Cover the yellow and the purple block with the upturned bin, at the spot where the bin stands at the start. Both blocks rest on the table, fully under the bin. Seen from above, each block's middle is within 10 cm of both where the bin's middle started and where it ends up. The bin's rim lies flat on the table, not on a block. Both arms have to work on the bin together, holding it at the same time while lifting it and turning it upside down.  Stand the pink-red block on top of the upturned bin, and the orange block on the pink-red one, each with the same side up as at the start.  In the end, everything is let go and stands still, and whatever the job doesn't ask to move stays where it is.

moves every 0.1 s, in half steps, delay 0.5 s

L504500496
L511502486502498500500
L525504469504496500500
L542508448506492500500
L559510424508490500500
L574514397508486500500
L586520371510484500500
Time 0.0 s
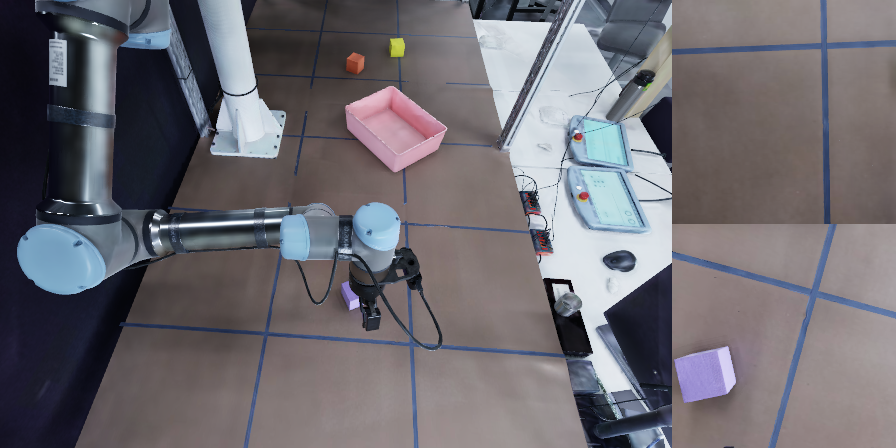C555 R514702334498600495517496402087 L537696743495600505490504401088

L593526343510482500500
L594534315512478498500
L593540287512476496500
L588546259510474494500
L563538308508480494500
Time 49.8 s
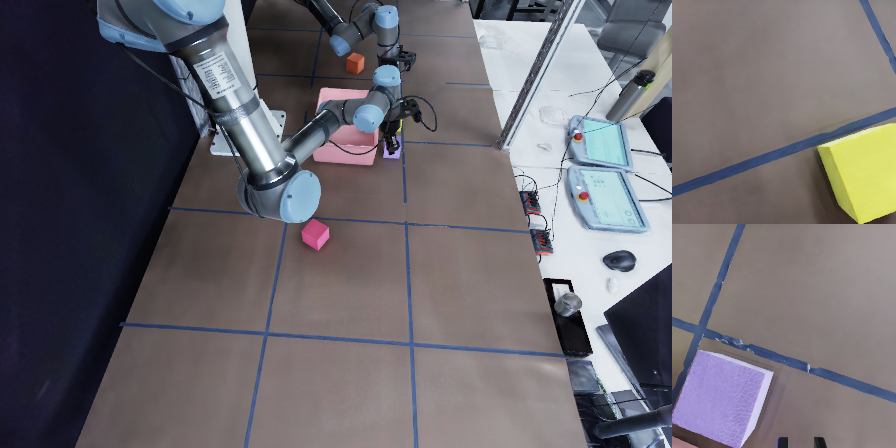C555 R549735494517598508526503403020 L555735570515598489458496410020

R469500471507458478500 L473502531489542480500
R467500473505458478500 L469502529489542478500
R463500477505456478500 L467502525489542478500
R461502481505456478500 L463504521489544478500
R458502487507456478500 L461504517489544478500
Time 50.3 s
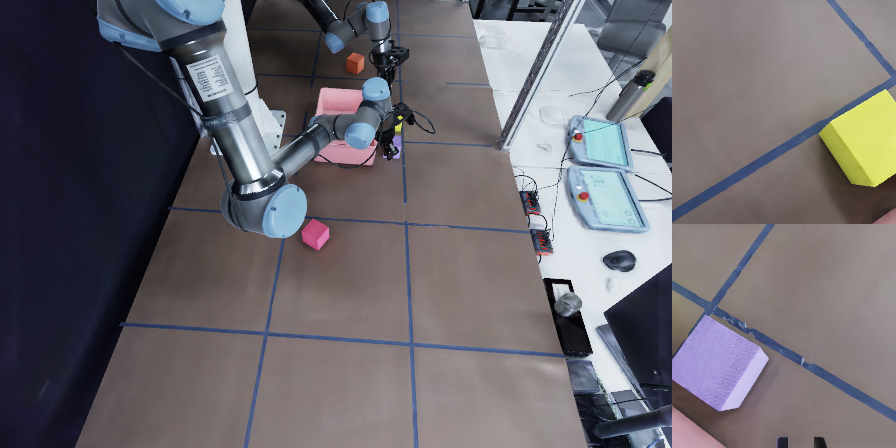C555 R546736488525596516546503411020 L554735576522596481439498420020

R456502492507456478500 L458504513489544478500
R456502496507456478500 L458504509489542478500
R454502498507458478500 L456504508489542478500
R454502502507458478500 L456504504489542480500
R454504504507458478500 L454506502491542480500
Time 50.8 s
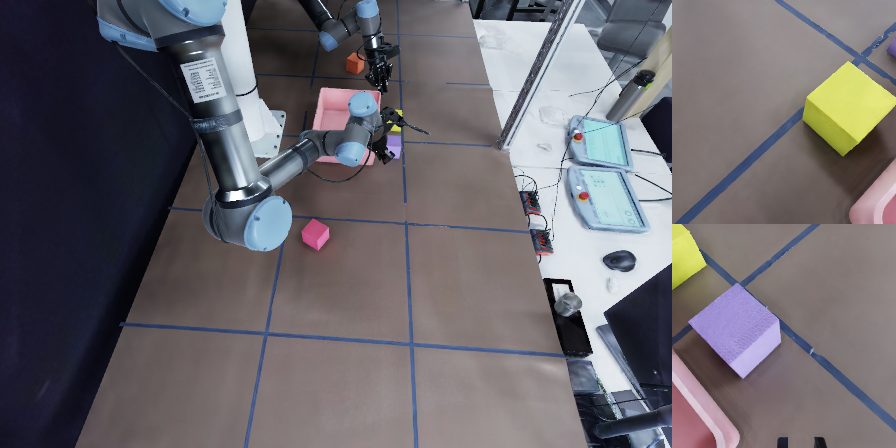C555 R542736484531592525565499424020 L549736581527592470423501436020

R454504506507458478500 L454506502491540480500
R454504508507460478500 L454508502491540480500
R452506508505460478500 L452508502491540480500
R450506508505460478500 L452508500489540480500
R452506508505462480500 L452508500491538480500
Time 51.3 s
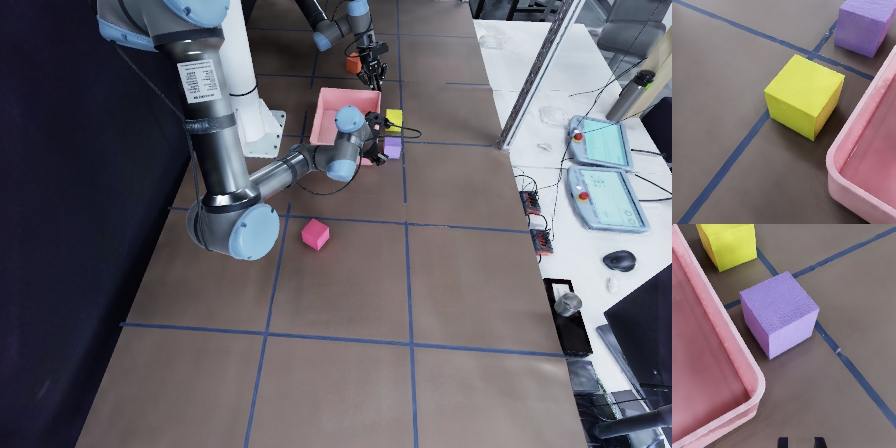C555 R535737483534587536580493440020 L543736583528586459411507454020

R452506506505462480500 L452508500491536482500
R452508506505464482500 L452508500491536482500
R452508506505466482500 L454508502491534484500
R452508508505468484500 L452508500491532484500
R450508510505470484500 L450508498494530486500
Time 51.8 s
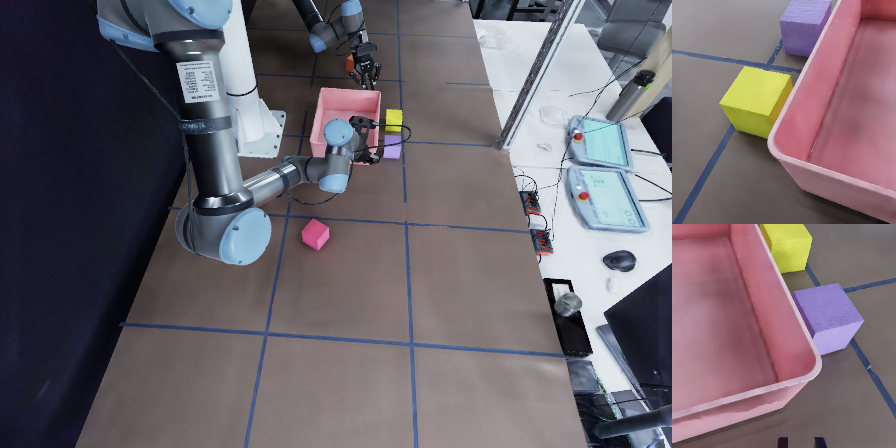C555 R528737484535581546589485458020 L536737583527581449405515473020

R450508510506470486500 L450510498494530486500
R452506512504472486500 L452510496494528486500
R454506514504476488500 L454510494494522488500
R458506513502482492500 L458508491496518492500
R463506515502486494500 L460508491498512494500
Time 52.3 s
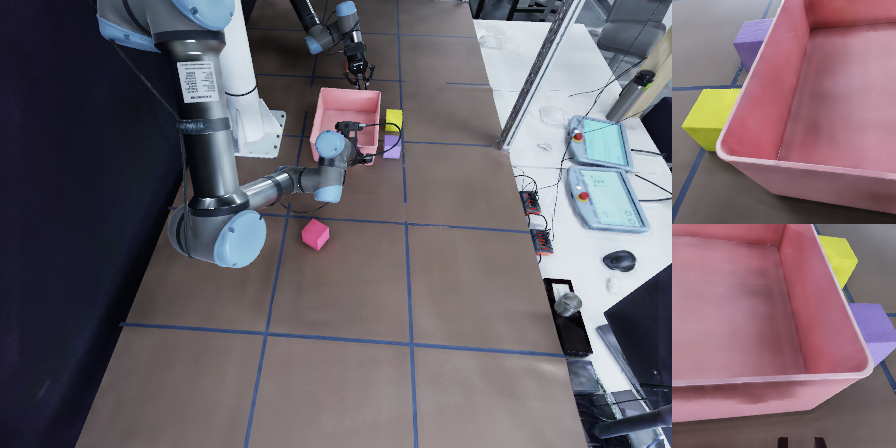C555 R522738485534576555594477474020 L530738583524576440403523490020

R467506515502490496500 L464508491498510496500
R472504513502492496500 L472506493498506496500
R476504513 L476504489
R481504515 L478502487
R483504515 L480502487
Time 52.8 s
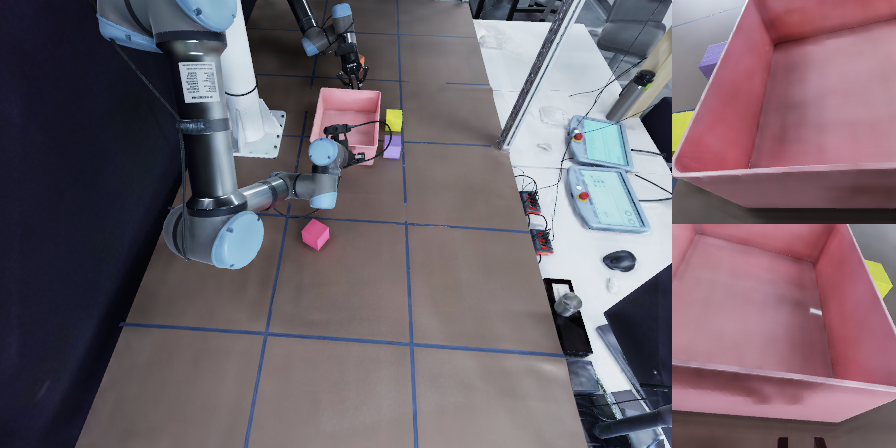C555 R515739487531573561595471487020 L523739582521573435404529502020

R483502517 L481502485
R485500515 L484502487
R489500514 L486504487
R490500514 L490504486
R492502514 L490502486
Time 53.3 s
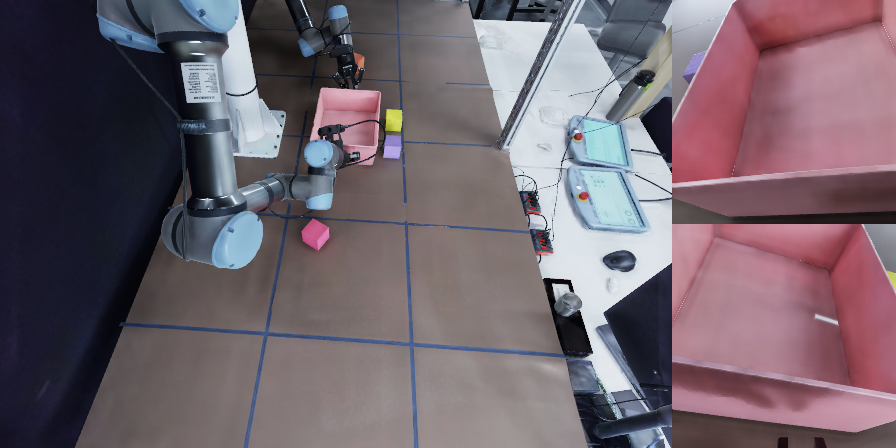C555 R511740489530572562595469490020 L519740581520572434405531505020

R494500514 L492502486
R494500514 L494502486
R494500514 L494502486
R494500512 L494502488
R496500512 L494500488
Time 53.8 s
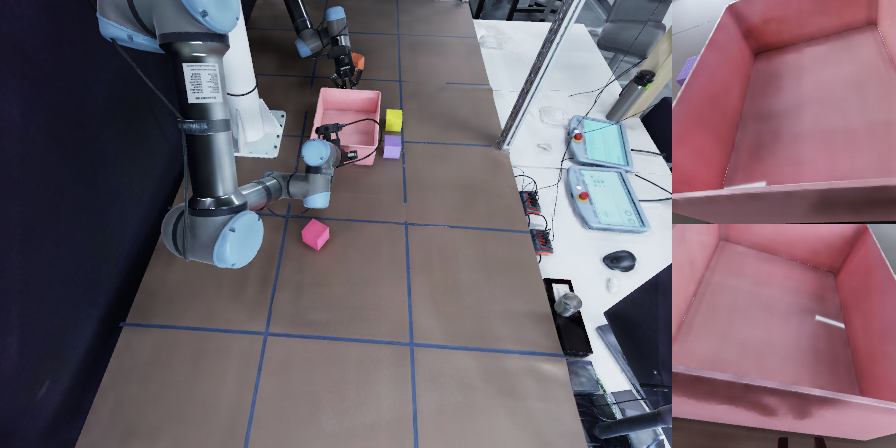C555 R509740491530572563595469490020 L516740579520572434405531505020

R496500512 L494500488
R496498512 L496500488
R496498510 L496500488
R496500510 L496500490
R496500510 L496502490
